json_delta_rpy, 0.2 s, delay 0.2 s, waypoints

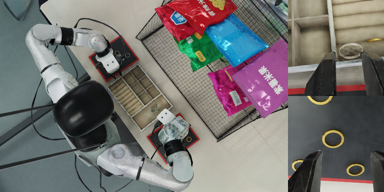R 232 -192 37, 6 -14 -99, 99 12 5, 37. L 180 125 57, -3 -70 -71, -100 8 -4, 18. Camera 74 -173 1220, 12 15 -98, 79 -61 0

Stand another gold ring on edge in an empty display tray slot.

{"right": {"position": {"x": 15.5, "y": -24.3, "z": -3.4}, "rotation": {"roll": -7.7, "pitch": -2.2, "yaw": 0.9}, "grip": 0.46}, "left": {"position": {"x": -4.8, "y": -5.8, "z": -4.0}, "rotation": {"roll": -6.0, "pitch": 2.2, "yaw": 2.4}, "grip": 0.16}}
